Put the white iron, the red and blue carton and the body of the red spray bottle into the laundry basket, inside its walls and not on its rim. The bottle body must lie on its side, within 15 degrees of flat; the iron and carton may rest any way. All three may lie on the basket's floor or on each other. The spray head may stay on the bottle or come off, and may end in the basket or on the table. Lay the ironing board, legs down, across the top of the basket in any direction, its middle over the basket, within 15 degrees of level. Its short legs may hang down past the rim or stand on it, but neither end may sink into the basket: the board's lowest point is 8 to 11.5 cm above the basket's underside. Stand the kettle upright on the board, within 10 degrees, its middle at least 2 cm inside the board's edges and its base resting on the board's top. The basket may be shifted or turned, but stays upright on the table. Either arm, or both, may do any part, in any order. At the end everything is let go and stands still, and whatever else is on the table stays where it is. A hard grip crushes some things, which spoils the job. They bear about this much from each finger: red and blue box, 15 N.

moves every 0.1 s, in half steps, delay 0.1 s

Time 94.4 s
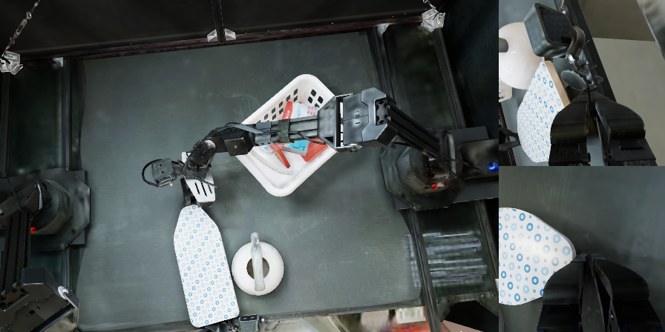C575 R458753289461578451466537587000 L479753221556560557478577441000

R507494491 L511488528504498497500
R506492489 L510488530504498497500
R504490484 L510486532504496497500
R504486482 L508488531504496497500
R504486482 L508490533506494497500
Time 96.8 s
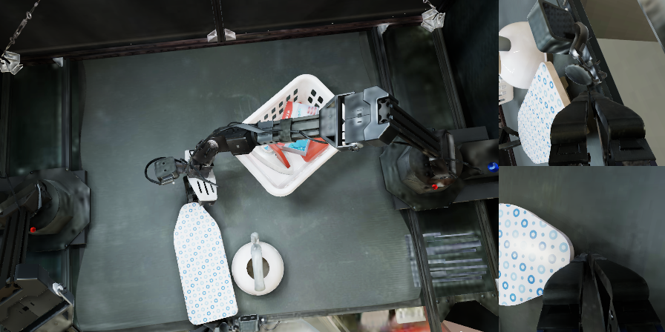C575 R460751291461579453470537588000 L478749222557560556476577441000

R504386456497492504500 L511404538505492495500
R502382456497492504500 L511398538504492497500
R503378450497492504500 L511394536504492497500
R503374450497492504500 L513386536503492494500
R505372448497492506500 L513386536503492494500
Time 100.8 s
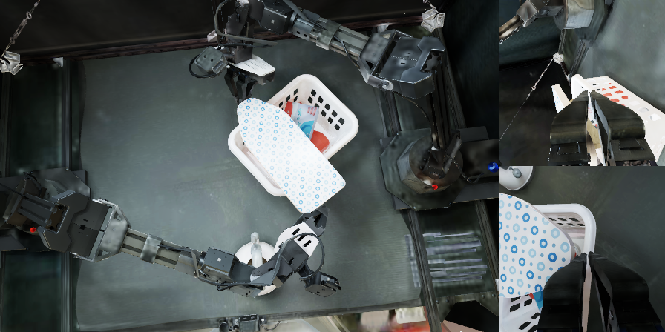C575 R493713341489579439429537560000 L538709284567544560468590471000

R514510472493488495500 L505506616508480501500
R512510471493488495500 L507508618508480501500
R512508471493488495500 L505506618508480501500
R510506471495488495500 L501506613506480499500
R508504467493490495500 L498504611506480499500
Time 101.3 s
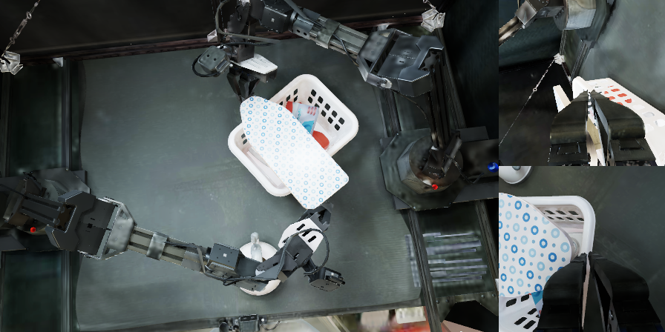C575 R494715342490579439428537559000 L540711286567543561467590472000

R506502467493490495500 L496500608506480499500
R507502465493490495500 L494502606506480501500
R505500464495490495500 L494504604504480501500
R505500464495490495500 L494502606504480499500
R505500464494490497500 L494504604506480501500
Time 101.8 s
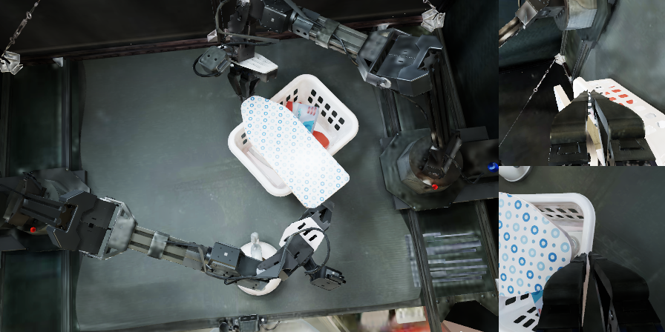C575 R494716343491579439428537559000 L541711287567542561468591472000

R505500464492492497500 L494502606506480501500
R505500464493492495500 L492502606506480501500
R503498464494492497500 L492500606506480501500
R503498462494492497500 L492500606506480501500
R503496464494492497500 L492500606506480501500
R503496464494492497500 L492502606506480501500
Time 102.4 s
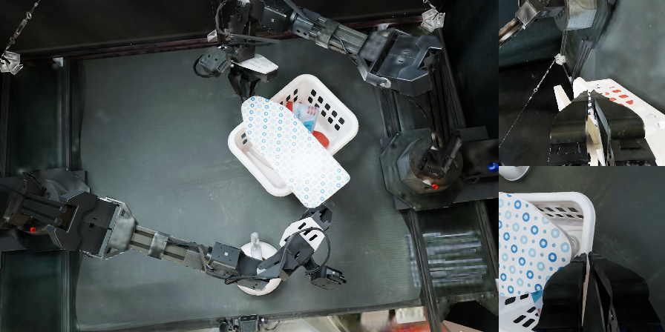C575 R494716343491579439428537559000 L541711287567542561468591473000

R503496464494492497500 L492500606504480501500
R503496464492492497500 L492500604504480501500
R503496464494492497500 L492500606504480501500
R503496464494492497500 L492500606506480499500
R503496464492492497500 L492502606506480499500
R503496464492492497500 L492500606506480501500
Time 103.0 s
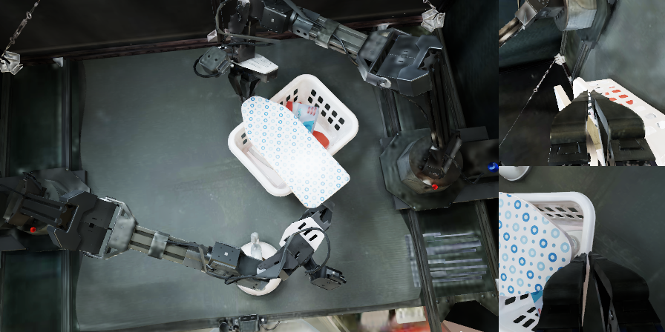C575 R494716343491579439428537559000 L541711287567542561468591473000

R503496464494490497500 L490500604504480501500
R503494464494492497500 L490502606504480501500
R503496464494492497500 L490504604506480501500
R503496464494490497500 L490504604506480501500
R500502472498490498500 L489520614512480502500
R496508481504490499500 L488540623516478500500
R494520483506490499500 L488554623516478502500
R495526477504490499500 L488558620514478504500
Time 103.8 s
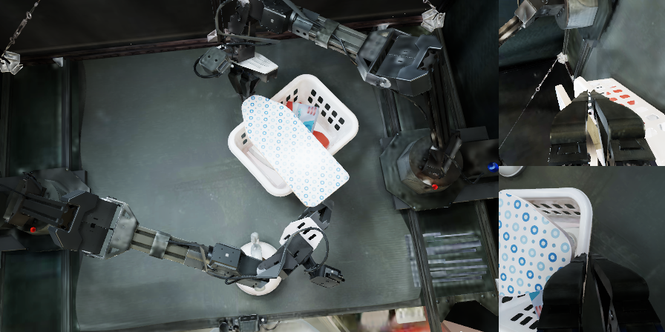C575 R494718345491581442428535560000 L541715289567539563469592476000

R496532469500490498500 L487552613510480503500
R499538464497490496500 L486550605508480503500
R501528460495490495500 L487534601506482501500
R501526458495490495500 L487534599506482501500
R501524458495490495500 L489530599506482501500
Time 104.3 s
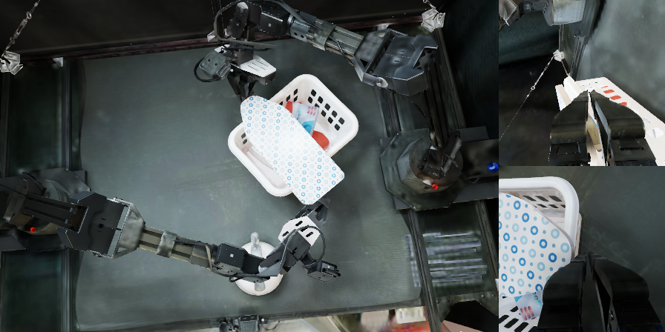C575 R493723346491583444427533561000 L541722290567538564469592478000

R501526458493490495500 L487532601506482503500
R502520456493490495500 L487524601506480503500
R504518456493492495500 L487524599506480503500
R504518456495492495500 L487524599506482501500
R501520458495490495500 L487524599504482501500
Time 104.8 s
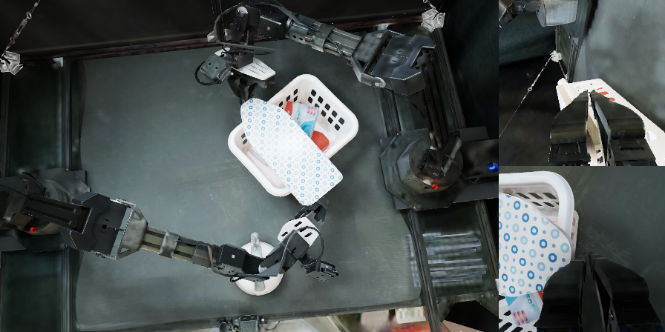C575 R493727346490583444428533561000 L541726291567538564468592479000

R501520458493490495500 L485526599504480501500
R504518456493490495500 L485524601504480501500
R504512456495490495500 L485518601506480503500
R504508456493490495500 L487514599506482503500
R504506456493490495500 L487512599506480503500
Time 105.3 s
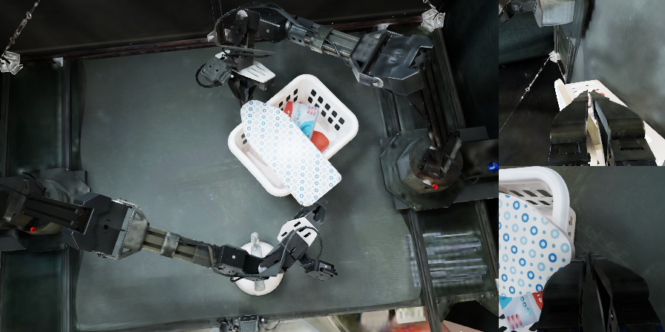C575 R493729347490583445428532561000 L540728291567538564469592478000

R504506456493490495500 L487512599506480503500
R504504456493490495500 L487510599506482503500
R501504458493490495500 L487506599504480501500
R504504456493490495500 L487506599504480501500
R503502458493490495500 L487506599504480501500
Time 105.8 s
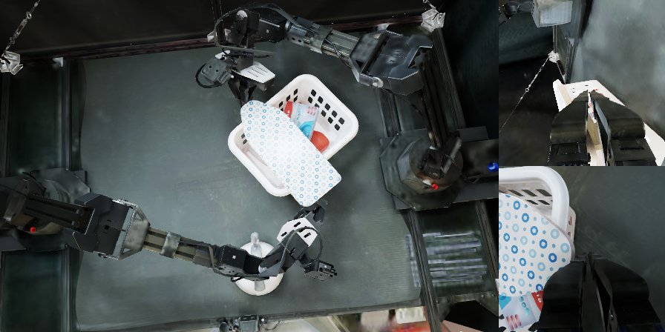C575 R493730347491583444427533561000 L540729291567538564468592478000

R503500458495490495500 L487506599504480501500
R503502458495490495500 L487506599504480501500
R503502458495490495500 L487506599504480501500
R502500456493490495500 L487506599504480501500
R502500456493490495500 L491504584504484501500
R504502456493490495500 L495504568502486500500
R501500458494490497500 L499504554502488500500
R501500458493490495500 L503502541502490500500
R497500473494494497500 L504500529502494500500
R491500493496498497500 L506500515500496500500
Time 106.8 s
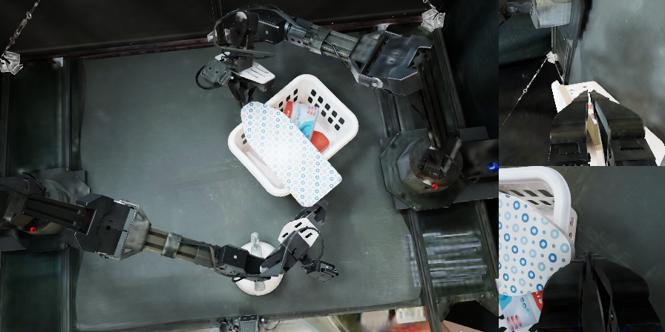C575 R494730346492582444427534559000 L541729290566540564468592477000

R485496508500500500500 L499478504
R483494524502502502500 L491460489502498500500
R490458529 L477432473500500500514
R497426524 L466400465498502498506
R504402503498500500514 L443378458486502500505
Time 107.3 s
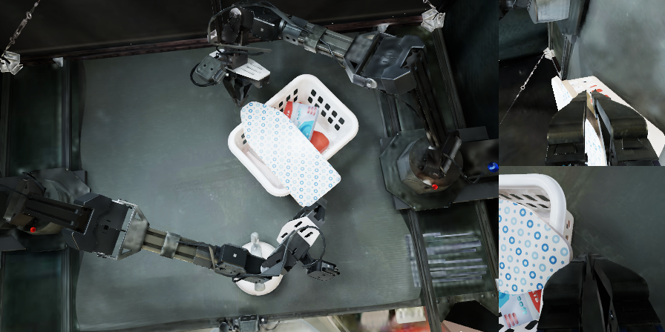C575 R491725348492582444426533559000 L538723289563543565465590474007

R508392483497496504506 L424382462477500505500
R508402457497492510506 L417410469475500505508
R508420439496488514500 L417440473477500505506
R508436424494486513500 L419460471477500507500
R508456441495488507500 L442472478485500506500
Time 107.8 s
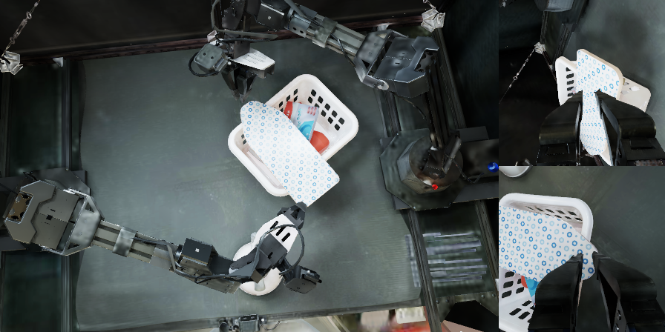C575 R492708339492580441421531553008 L522707283560558556461581457012

R509460443495488507507 L440476478485502504507
R512458439493488509507 L430480477485502506507
R514452425492486511500 L421478474481502508500
R509462443495488509500 L440482478487502504500
R510468437493488509507 L440486480487500506507
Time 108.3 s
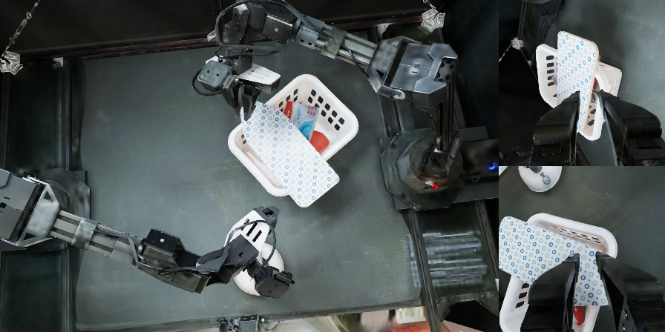C575 R493701326493578437414528544015 L508703279556568547457573446018

R511470433493486509507 L430490479485500508507
R513468419492484511500 L419486475481502508500
R510474437495488509500 L440488480487502504500
R510484437493488509508 L440492480487502506507
R513490429493486509508 L432496479485502508507
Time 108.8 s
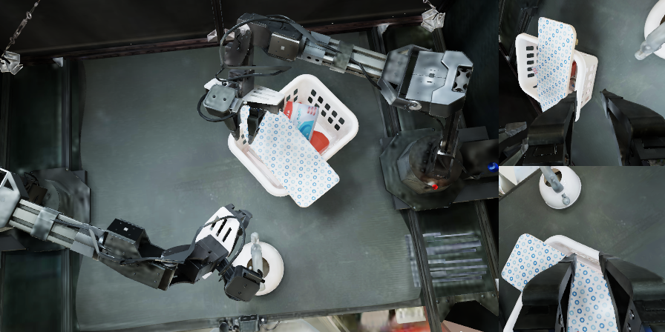C575 R495697313494574433409523534025 L494700276552577537455562436028

R515492417491484511505 L421492475483502510500
R511492433493486507500 L440494480489502507500
R511498435493488507508 L440498482489500509506
R511506431493488509507 L432498479485500510506
R512510421492484511500 L420496477483502510500
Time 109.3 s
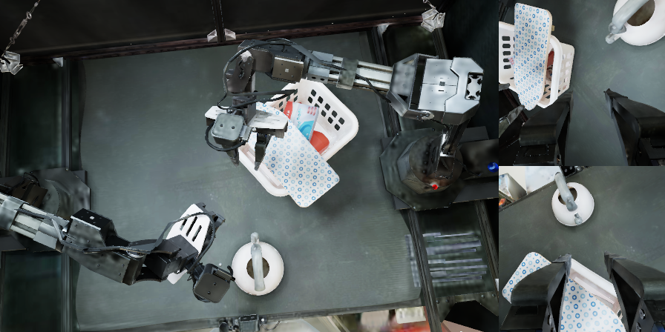C575 R496697298497571430404518523036 L479698271548584526452550427036

R512506437493488509500 L442500482489502507500
R512510437493488507508 L442502482489502509507
R513516433493488509508 L432504481487502510507
R512522423492486511500 L420500479482502512500
R512514439493488507500 L442504482489502509500
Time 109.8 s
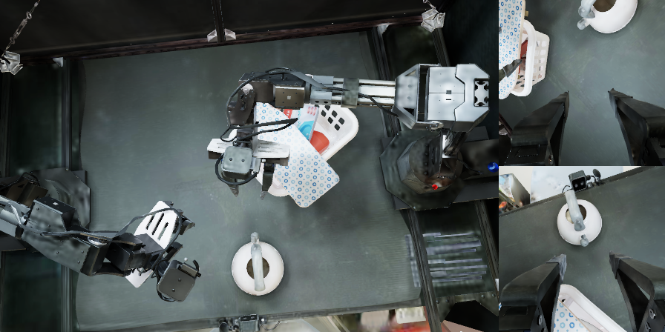C575 R498701283499568426401511511044 L464695267543589513450536421043

R512518441493488505507 L442506482489502509507
R510524437493488507507 L434506481487502510507
R512534425491486507500 L422502480482500512500
R512528439493490505500 L444506485489500511500
R511534443494490503507 L442508484489500511507
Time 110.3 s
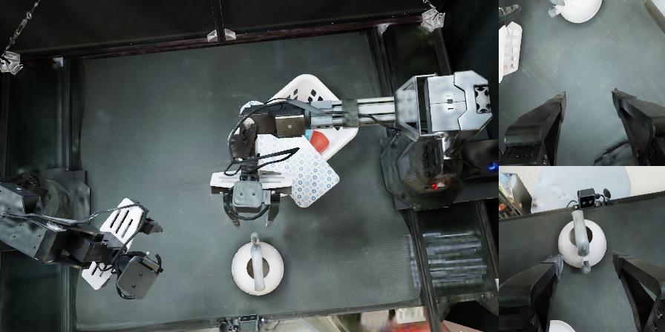C575 R500705269502564424400503500051 L450692264539592501449522417050

R510542439494488503507 L434508481486500512506
R511546433494488503500 L428504479484500512500
R511538443494490501500 L444508483489502511500
R508522469496496499500 L453510486491502511507
R503514490 L457510488492500511507
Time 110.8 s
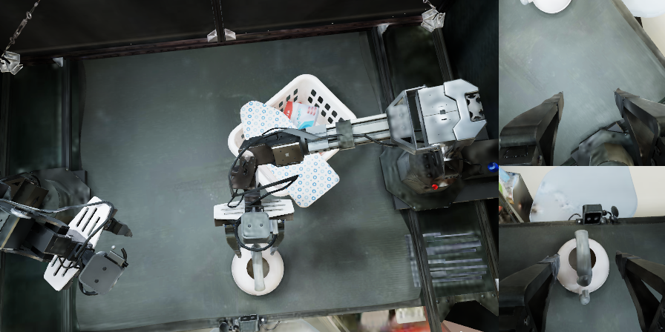C575 R501711258505562422400498492057 L437690260535593488448509415058

R502510500 L461510489494500511500
R504508501 L469512488497502510500
R502508502 L477514491499502510500
R502510502 L481516493499500508500
R504508501 L485516494501500508500
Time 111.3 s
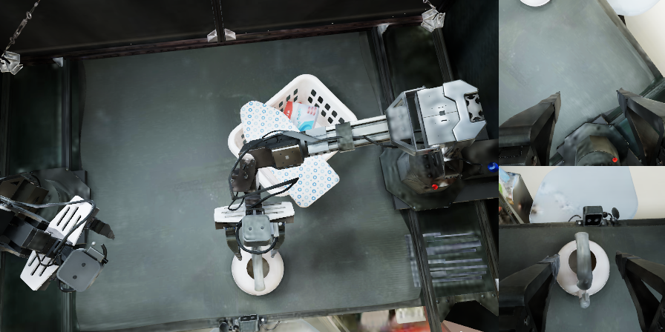C575 R501712257505562422400497492057 L430688258532593482448501414062

R502510502 L485516494501502508500
R502506502 L487518494501502508500
R504508503 L487518494501500508500
R502506502 L493518495503500506500
R502508502 L497518496505502507500
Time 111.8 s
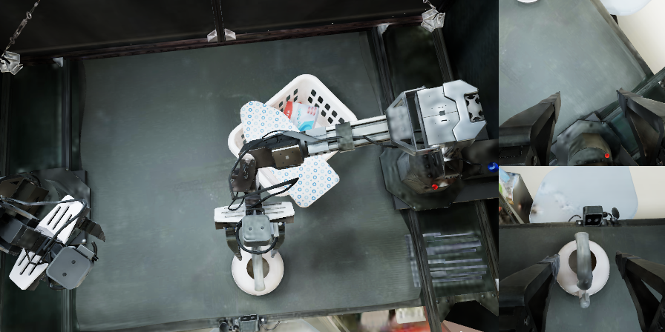C575 R501712257505562422400497492057 L426687257531593479449498414062

R502508502 L501518496505502507500
R502508502 L504518499505500505500
R502508502 L504520499505500505500
R502506500 L504520499505502505500
R502506500 L504520499505502505500
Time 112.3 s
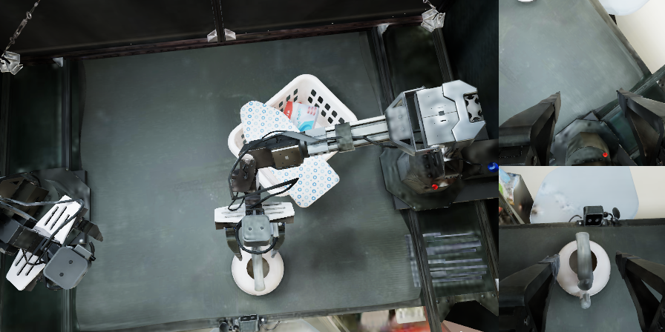C575 R501712257505562421400498492057 L425687257531593478449497414062

L506518499505502505500
L506518499505502507500
L506518499505500507500
L506518501507500505500
L508518501507500505500
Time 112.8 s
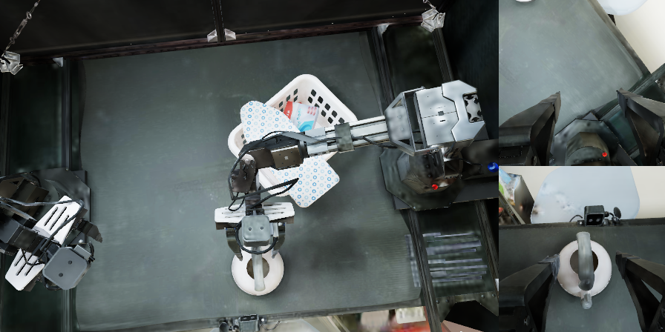C575 R502713257505561421400499492057 L425687257531593478448497415062

L508518501507500505500
L506518499505500505500
L506518499505500505500
L506518499505502505500
L506518499505502505500
L508520499505500507500
L508518499505500505500
L508518499507500505500
L506518501507500505500
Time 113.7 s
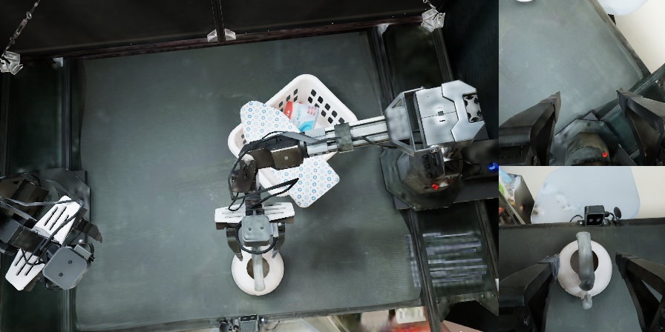C575 R502713257506561421400499492057 L425687257531592478448497414062

L506518499505502505500
L506520499505502507500
L506518499505500505500
L508518501507500505500
L508518501507500505500
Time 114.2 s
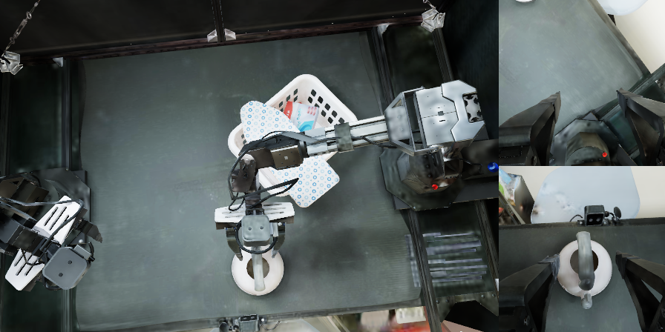C575 R501713257505561421400499492057 L425687257531592478448497415062

L508518499505500505500
L506518499505500505500
R501518494500498498500 L506518499505500505500
R502538484 L508518499505500505500
R505550478500496500500 L506518501507502505500
R507548475 L506520499507502507500
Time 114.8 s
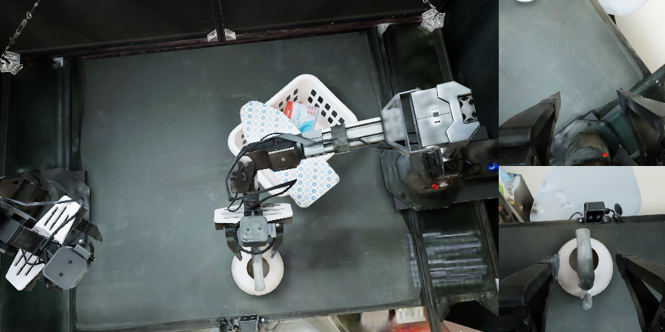C575 R501718257506562421400500493057 L425687257531592478448497414062

R509534477 L506518499505500505500
R509528481 L508518499505500505500
R507524481 L508518499505500505500
R506522483 L506520499507500505500
R508516483 L508518501507500505500
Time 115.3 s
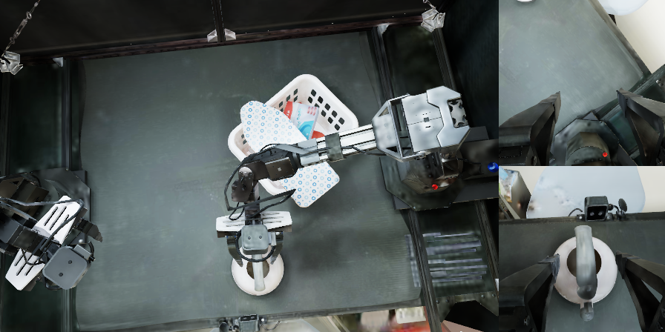C575 R501725254506562421400499492057 L425687257531593478449497414062

R508514485 L506518499505502505500
R508514485 L506518499505502505500
R506516485 L508520499505502507500
R506516485 L508518501505500505500
R506514487 L508518499507500505500
